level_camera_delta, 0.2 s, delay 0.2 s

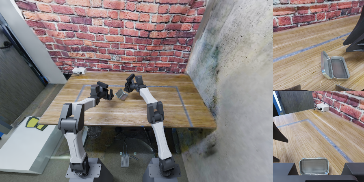R -78 719 729, -82 36 45, 49 3 87, 28. L -218 731 669, 43 37 82, 88 0 -47, 74. Camera 828, 2 71 70, 100 -4 0

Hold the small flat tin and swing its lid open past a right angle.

R512481493502498501499 L496492478497502501500
